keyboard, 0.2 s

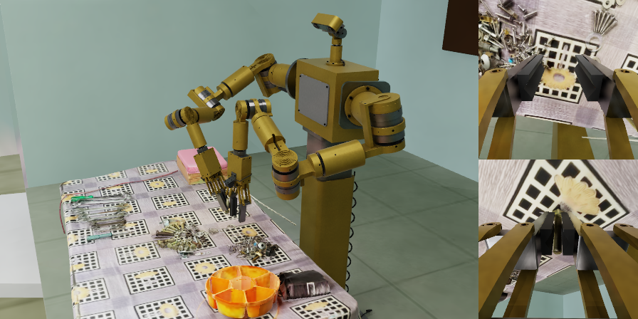R -52 839 1781, 38 90 -23, 52 0 86, 8. L -6 789 1597, -3 100 -1, -57 -1 82, 39. Camera 867, 0 34 94, 100 0 0

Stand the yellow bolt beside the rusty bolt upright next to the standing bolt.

R> f2 x8 L> x1
